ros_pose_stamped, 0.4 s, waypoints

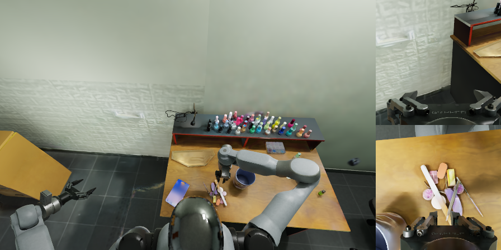R 365 -175 121, -12 2 -99, 18 98 0, 23. L 307 589 284, 73 -39 -57, -47 -88 0, 102. Camera -69 2 1272, 62 2 -78, 0 -100 -3
right_pose: {position: {x: 0.3647, y: -0.1751, z: 0.1211}, orientation: {x: -0.090, y: -0.994, z: -0.006, w: 0.060}}
right_gripper: {position: 0.0230}
left_pose: {position: {x: 0.3072, y: 0.5889, z: 0.2839}, orientation: {x: 0.859, y: -0.214, z: 0.450, w: 0.114}}
left_gripper: {position: 0.1018}

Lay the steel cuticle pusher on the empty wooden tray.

right_pose: {position: {x: 0.3647, y: -0.1016, z: 0.0825}, orientation: {x: 0.158, y: -0.987, z: 0.001, w: 0.007}}
right_gripper: {position: 0.0222}
